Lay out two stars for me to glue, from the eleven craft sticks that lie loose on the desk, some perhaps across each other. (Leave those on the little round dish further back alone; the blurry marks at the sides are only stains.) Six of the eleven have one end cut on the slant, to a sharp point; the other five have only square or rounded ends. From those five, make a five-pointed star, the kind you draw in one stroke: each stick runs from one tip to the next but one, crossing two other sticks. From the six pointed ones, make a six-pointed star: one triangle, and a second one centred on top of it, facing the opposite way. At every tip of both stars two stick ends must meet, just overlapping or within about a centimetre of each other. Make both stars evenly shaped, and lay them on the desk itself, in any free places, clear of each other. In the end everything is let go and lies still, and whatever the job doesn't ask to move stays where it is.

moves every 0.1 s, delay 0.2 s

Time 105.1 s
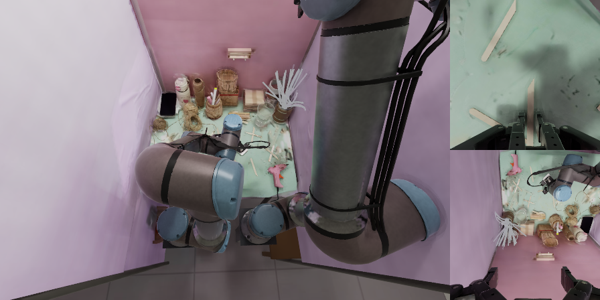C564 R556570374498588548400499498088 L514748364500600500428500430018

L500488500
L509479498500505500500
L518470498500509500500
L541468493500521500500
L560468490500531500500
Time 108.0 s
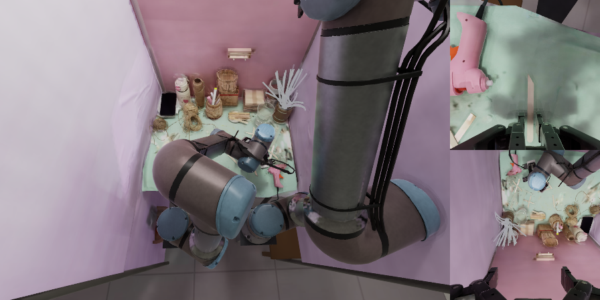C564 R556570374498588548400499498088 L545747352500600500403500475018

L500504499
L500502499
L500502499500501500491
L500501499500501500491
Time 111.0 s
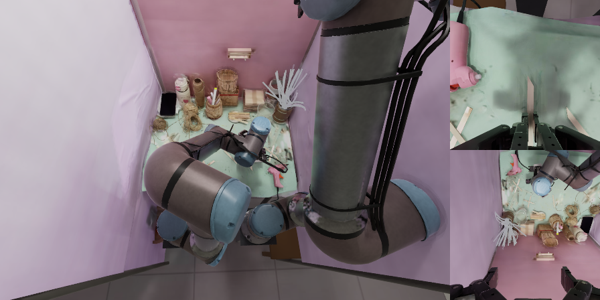C564 R556570374498588548400499498088 L538741358500600500400500497009

L481521520500518500500
L489517510500510500500
L494514504500505500500
L497510502500502500509
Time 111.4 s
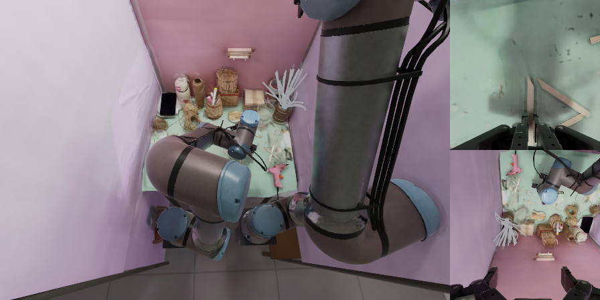C564 R556570374498588548400499498088 L530745367500600500403500524009

L499507501500501500509
L499505500500501500509
L500504500500501500509
L500503499
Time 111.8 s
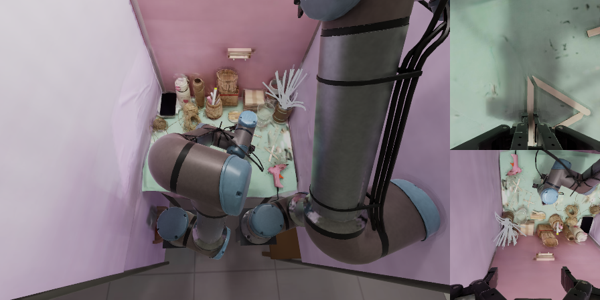C564 R556570374498588548400499498088 L529747368500600500404500527012

L500502499
hold
hold
hold
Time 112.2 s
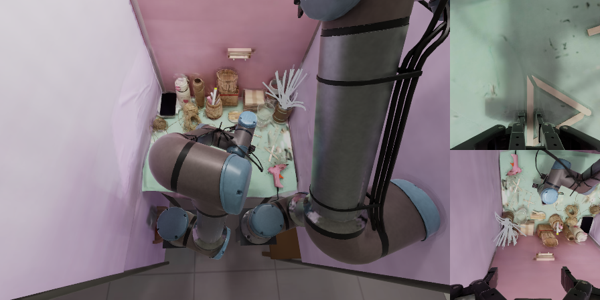C564 R556570374498588548400499498088 L529748368500600500404500528018

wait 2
L500493500
L500487500
L508478503500493500500
L515470506500487500500
L534468512500470500500
L551468517500456500500
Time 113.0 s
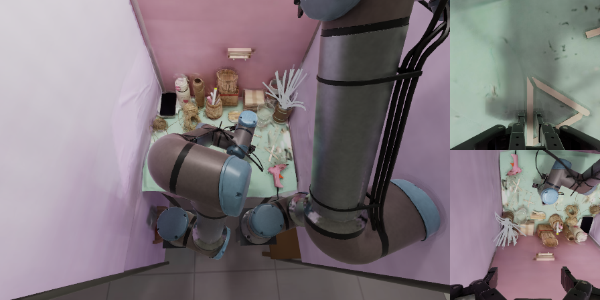C564 R556570374498588548400499498088 L529746368500600500404500526018

L565476521500444500500
L573484522500437500500
L576491523500435500500
L575495522500436500500
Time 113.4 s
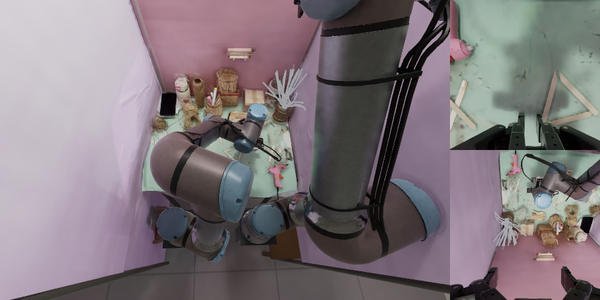C564 R556570374498588548400499498088 L539739372500600500400500495018

L563498518500447500500
L550499514500457500500
L533499509500472500500
L520499506500483500500
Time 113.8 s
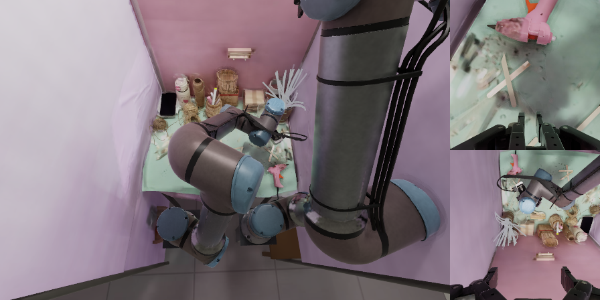C564 R556570374498588548400499498088 L557737377500600500416500446018

L511499503500491500500
L506500502500496500500
L503500501
L502500500
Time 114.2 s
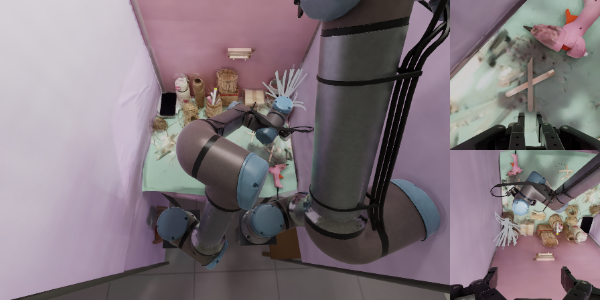C564 R556570374498588548400499498088 L563737379500600500427500432018

hold
hold
hold
hold
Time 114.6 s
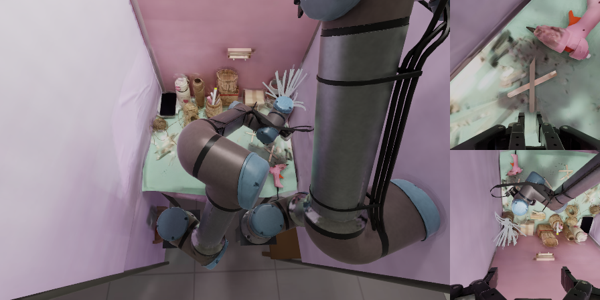C564 R556570374498588548400499498088 L563737379500600500428500431018

hold
L502509496
L505519491
L506527488
L507533486
L506530488
L504525491
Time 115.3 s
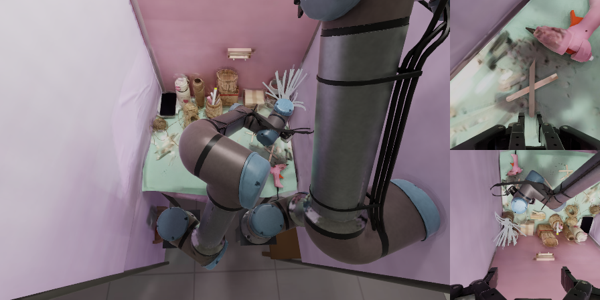C564 R556570374498588548400499498088 L564741377500600500428500431018

L502518494
L501513497
L500508498
L500505499
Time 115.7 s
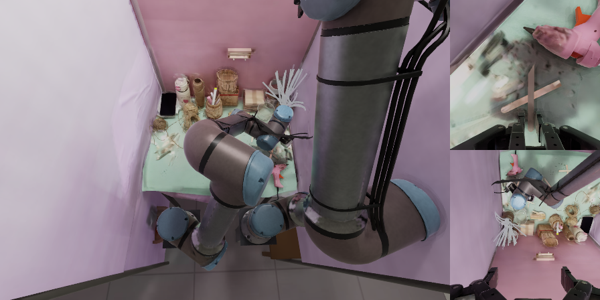C564 R556570374498588548400499498088 L566747375500600500428500431018

L500503499500500500491
L500502499500500500491
L500502499500500500491
hold
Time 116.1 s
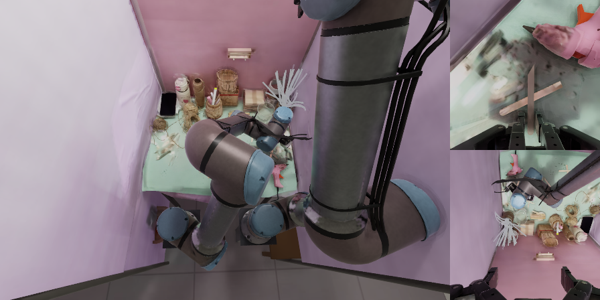C564 R556570374498588548400499498088 L566748375500600500428500431018

hold
hold
hold
hold
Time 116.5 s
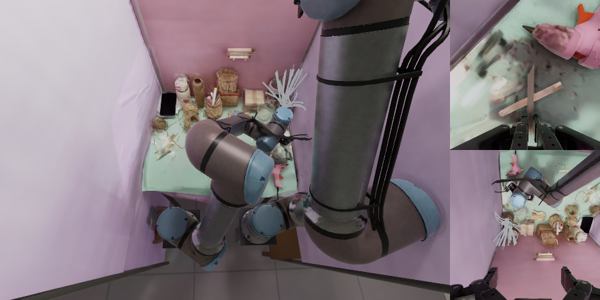C564 R556570374498588548400499498088 L566748374500600500428500431009

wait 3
L500493500
L500486500
L490477501
L482469503
L457472505
L434477507
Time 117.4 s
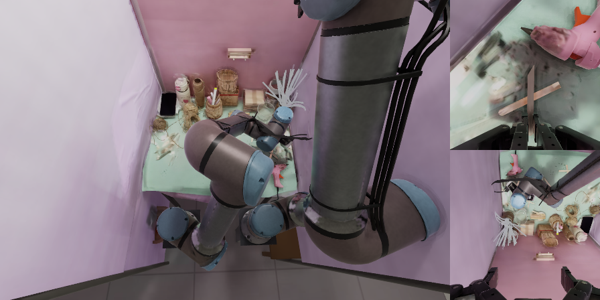C564 R556570374498588548400499498088 L565746374499600499427499431009

L417485508
L405490508
L403497508
L403502508
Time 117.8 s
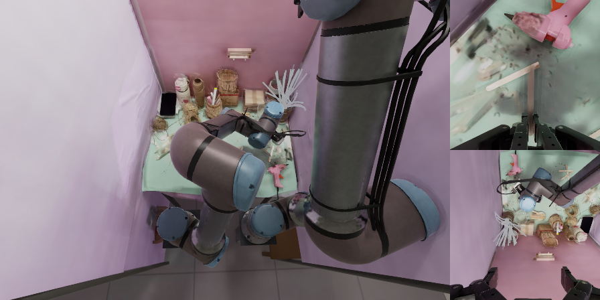C564 R556570374498588548400499498088 L552741375499600499427499431009

L420509506501499500500
L436515505
L458517503
L474518502
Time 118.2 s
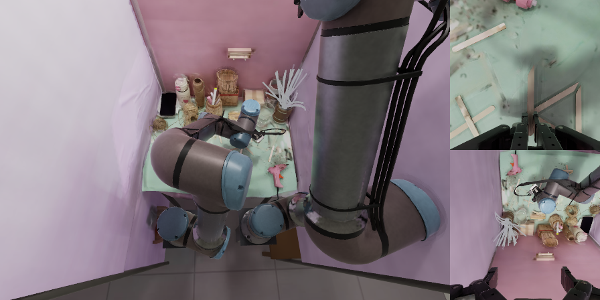C564 R556570374498588548400499498088 L530742377500600499428499431009

L486514502
L492512501
L496508501500500500509
L498505501500500500509
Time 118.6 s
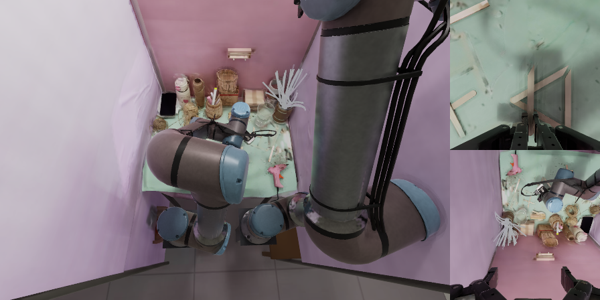C564 R556570374498588548400499498088 L522746378500600500428500431009

L498503501500500500509
L499502501500500500509
hold
hold
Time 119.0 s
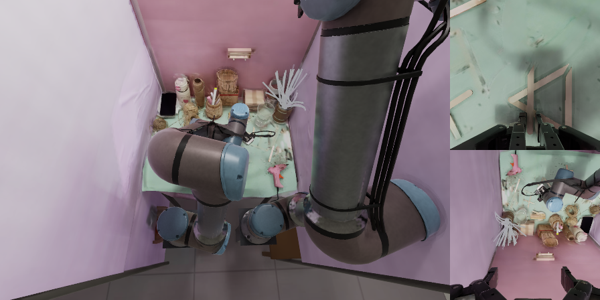C564 R556570374498588548400499498088 L521747378500600500428500431017

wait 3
L500493500
L500486500
L505478507500496500500
L510469515500492500500
L522468532500482500500
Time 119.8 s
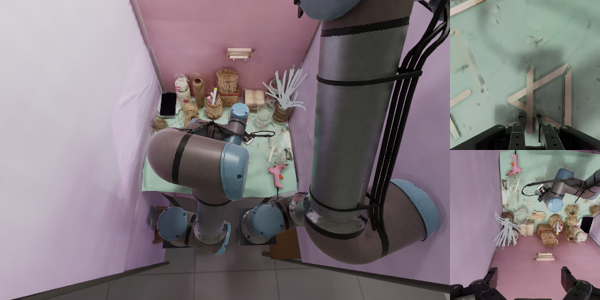C564 R556570374498588548400499498088 L521747378500600500428499431018

L534469547500473500500
L542477557500467500500
L546486562500463500500
L540492553500468500500
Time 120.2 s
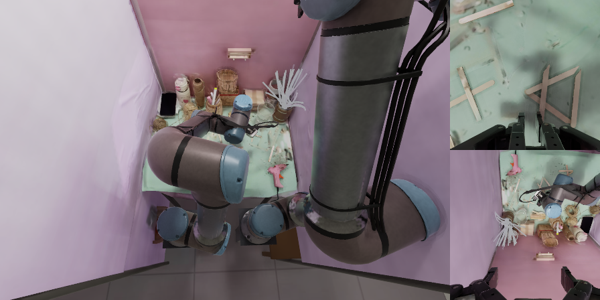C564 R556570374498588548400499498088 L525740384500600500437500422018

L533496543500474500500
L522498528500483500500
L514499517500490500500
L508499509500495500500
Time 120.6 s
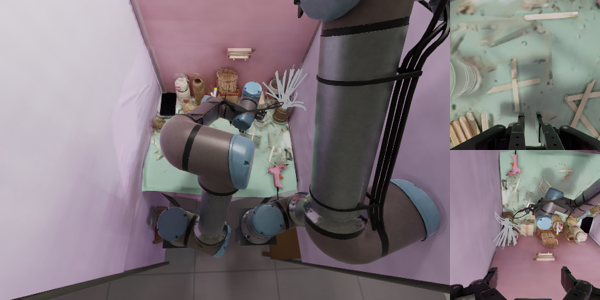C564 R556570374498588548400499498088 L534737398500600500461500408018

L505499504
L503500502
L502500500
hold
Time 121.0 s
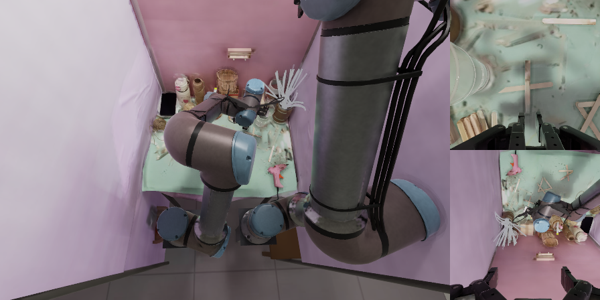C564 R556570374498588548400499498088 L537737401500600500467500406018

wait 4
L501510500
L502520500
L503528501
L503533501
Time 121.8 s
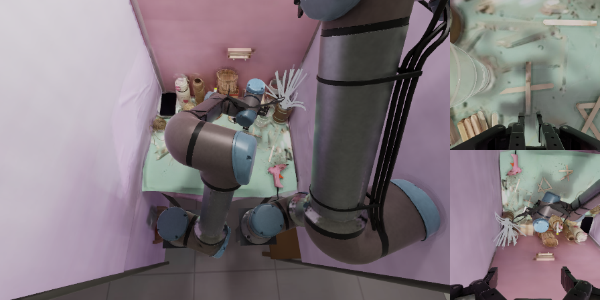C564 R556570374498588548400499498088 L537737401500600500467500406018

L503530501
L502525500
L501518500
L501513500
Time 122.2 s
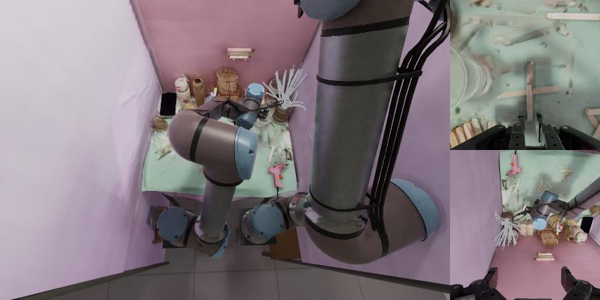C564 R556570374498588548400499498088 L538744401500600500467500406018

L500508500
L500505500
L500503500500500500491
L500502499500500500491
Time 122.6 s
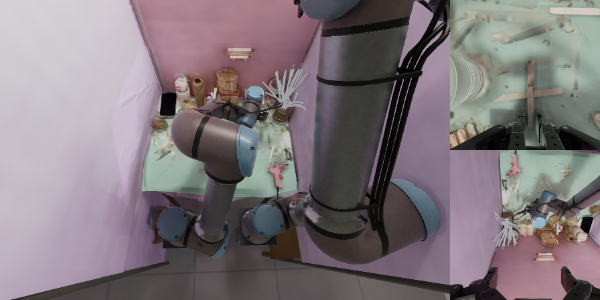C564 R556570374498588548400499498088 L538748401500600500467500406018

L500501499500500500491
hold
hold
hold
